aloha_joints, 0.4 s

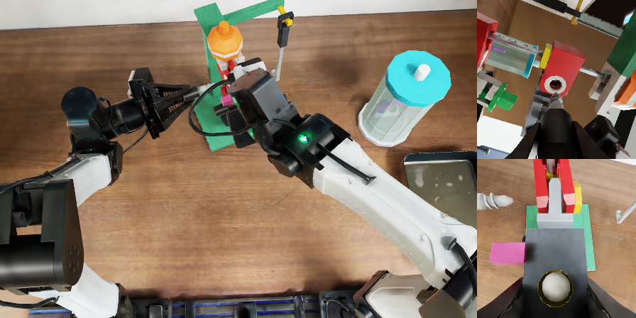R joints 39 85 73 -35 15 15, 351 -17 243, 67 22 -71, 32 -95 1, 38. L joints 0 100 44 58 71 -113, 385 94 244, 34 -94 2, 34 14 93, 22. Camera -1 5 890, 36 0 -93, -4 -100 -1
[0.005, 1.740, 0.770, 1.017, 1.244, -1.966, 0.24, 0.685, 1.488, 1.274, -0.609, 0.262, 0.270, 0.41]

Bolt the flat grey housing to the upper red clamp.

[0.005, 1.740, 0.770, 1.017, 1.243, -1.966, 0.00, 0.675, 1.509, 1.292, -0.597, 0.240, 0.256, 0.00]
